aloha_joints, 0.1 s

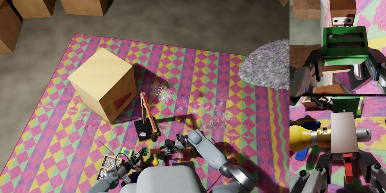R joints -44 55 -18 71 12 -4 -64, 326 -36 119, -16 78 -61, 97 1 -25, 36. L joints 71 -50 20 -78 65 -7 -32, 338 70 126, 66 -71 -25, -24 11 -96, 50. Camera 42 43 1476, 48 0 -88, -3 -100 -2
[1.236, -0.865, 0.344, -1.356, 1.131, -0.130, -0.560, 0.49, -0.773, 0.966, -0.311, 1.248, 0.207, -0.066, -1.116, 0.36]

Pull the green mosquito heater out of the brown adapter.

[1.241, -0.851, 0.338, -1.354, 1.123, -0.139, -0.573, 0.08, -0.773, 0.966, -0.311, 1.247, 0.207, -0.067, -1.116, 0.00]
